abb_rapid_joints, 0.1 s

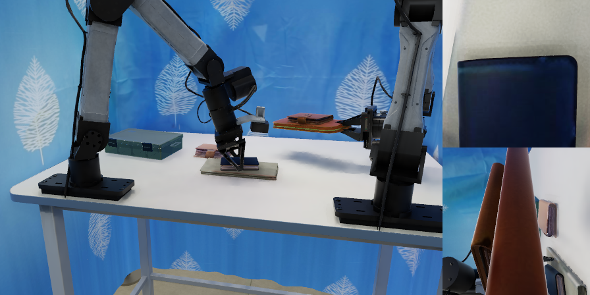R joints -18 110 49 -31 -86 -2, 317 -237 103, 31 95 -7, -3 -7 -100, 13. L joints -53 101 57 -29 8 24, 201 8 31, 8 -32 -94, -98 -22 0, 89. Camera -656 -136 320, 94 21 -28, 22 -98 0
T_ROB_R: MoveAbsJ [-18.0,110.2,49.1,-31.3,-85.9,-1.9], vmax, fine, tool0;
T_ROB_R: g_MoveTo 13.4;
T_ROB_L: MoveAbsJ [-52.7,101.2,57.3,-28.6,7.7,23.6], vmax, fine, tool0;
T_ROB_L: g_MoveTo 89.1;

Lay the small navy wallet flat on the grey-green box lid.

T_ROB_R: g_MoveTo 0.0;
T_ROB_L: MoveAbsJ [-52.8,101.3,57.3,-28.5,7.8,23.6], vmax, fine, tool0;
T_ROB_L: g_MoveTo 85.1;
